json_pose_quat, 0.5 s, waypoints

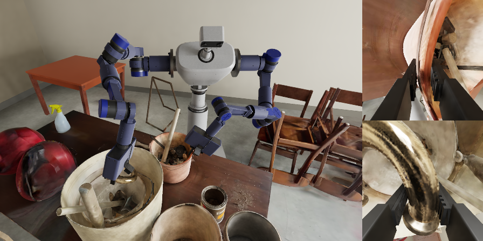R 824 -394 282, 13 -31 -94, 97 -17 19, 28. L 588 -96 168, -11 -47 -88, -20 -85 48, 13. Base. Camera 1304 -165 862, -83 2 -56, 2 100 0
{"right": {"position": [0.824, -0.394, 0.282], "rotation": [0.163, 0.764, 0.622, -0.050], "gripper": 0.028}, "left": {"position": [0.588, -0.096, 0.168], "rotation": [0.247, 0.962, -0.110, -0.031], "gripper": 0.013}, "base": [0.000, 0.000, 0.000]}

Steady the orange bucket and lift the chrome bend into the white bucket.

{"right": {"position": [0.835, -0.398, 0.210], "rotation": [0.183, 0.797, 0.571, -0.075], "gripper": 0.000}, "left": {"position": [0.587, -0.096, 0.168], "rotation": [0.247, 0.962, -0.109, -0.031], "gripper": 0.000}}
